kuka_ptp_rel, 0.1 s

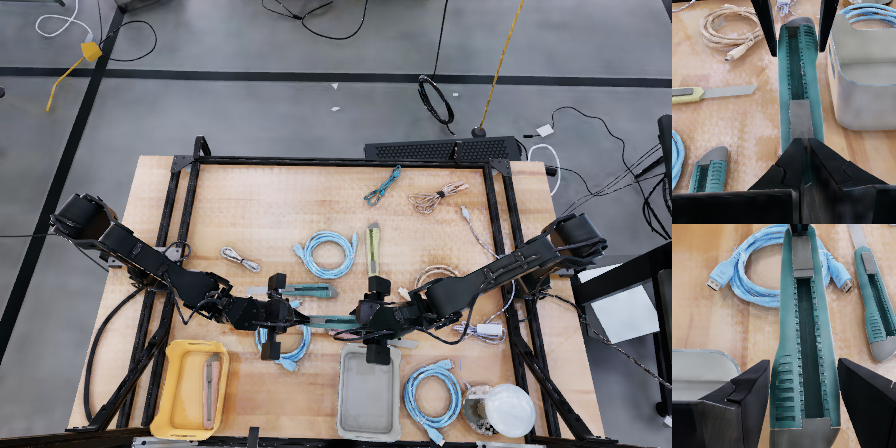R joints 23 97 61 -14 17 19, -121 -35 114, 3 68 -73, 100 -1 2, 35. L joints -26 85 38 13 -23 -12, -118 76 120, 1 -85 -52, -100 0 -2, 0. Camera -295 4 1033, 41 1 -91, 2 -100 0

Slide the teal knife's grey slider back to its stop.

R: GRIP(0.0)
L: PTP_REL {A1 0.50, A2 1.32, A3 1.10, A4 0.31, A5 0.36, A6 0.32}
